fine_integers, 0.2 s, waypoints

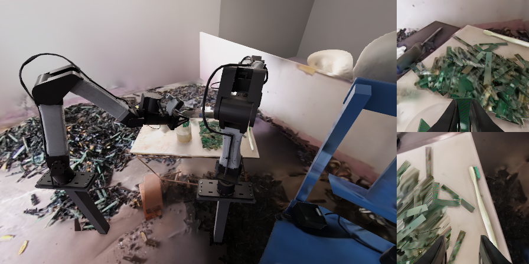R 311 -401 178, 43 -12 -89, -28 -96 0, 28. L 281 -129 132, 53 -78 -33, -83 -56 0, 11. Camera -396 -239 599, 78 6 -63, 8 -100 0
31077,-40127,17789,29656,-4218,7044,2796,28092,-12939,13194,19400,-10305,13716,1145

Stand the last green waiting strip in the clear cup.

31109,-40099,17739,29653,-4154,7123,2834,28074,-12898,13439,19386,-10331,13708,2810
